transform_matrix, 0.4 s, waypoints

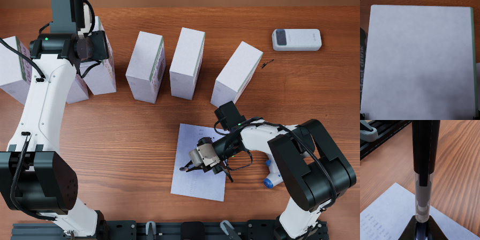R 176 4 44, -37 81 -45, 89 44 7, 10. L 464 260 214, 54 7 -84, 14 -99 1, 61. Camera 33 26 911, 31 0 -95, -1 -100 -1
right matrix: -0.258 0.893 -0.368 0.176 0.378 0.443 0.813 0.004 0.889 0.071 -0.452 0.044; gripper: 0.010
left matrix: 0.833 0.137 0.536 0.464 0.118 -0.991 0.070 0.260 0.541 0.005 -0.841 0.214; gripper: 0.061

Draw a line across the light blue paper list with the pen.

right matrix: -0.167 0.965 -0.200 0.157 0.506 0.258 0.823 -0.060 0.846 0.037 -0.532 0.026; gripper: 0.000
left matrix: 0.833 0.137 0.536 0.464 0.118 -0.991 0.070 0.260 0.540 0.005 -0.841 0.213; gripper: 0.020
